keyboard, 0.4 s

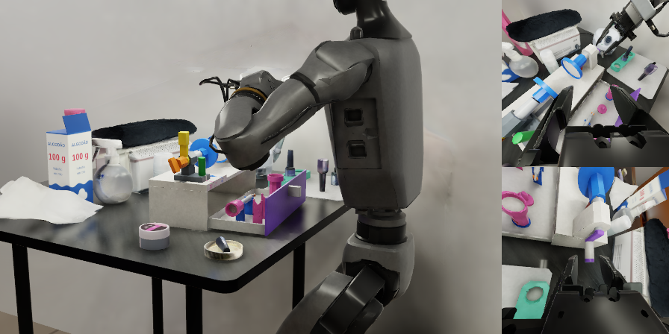R -11 226 1338, -58 69 -43, -81 -50 30, 32. L -6 175 1152, -25 49 83, 96 1 29, 53. Camera 340, 0 21 98, 100 -1 0

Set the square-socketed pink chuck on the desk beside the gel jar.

L> d43 f45 w37 k9 e18 l2
